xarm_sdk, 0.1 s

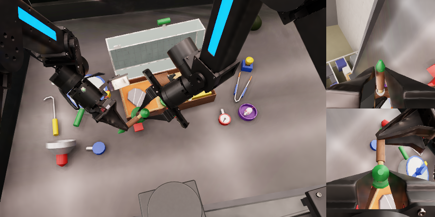R 324 17 162, 4 75 -66, 75 41 51, 22. L 299 77 166, -57 -56 -60, 54 30 -79, 14. Camera 32 38 713, 47 -11 -88, -24 -97 0
right.set_servo_cartesian([324.3, 16.6, 162.3, 142.3, -32.9, 141.6])
right.set_gripper_position(224)
left.set_servo_cartesian([299.4, 77.2, 165.9, -127.5, 7.4, 128.9])
left.set_gripper_position(139)

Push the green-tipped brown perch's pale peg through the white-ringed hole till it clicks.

right.set_servo_cartesian([325.9, 15.0, 161.5, 142.6, -32.3, 141.0])
right.set_gripper_position(0)
left.set_servo_cartesian([299.8, 78.2, 166.5, -127.5, 7.5, 128.8])
left.set_gripper_position(0)
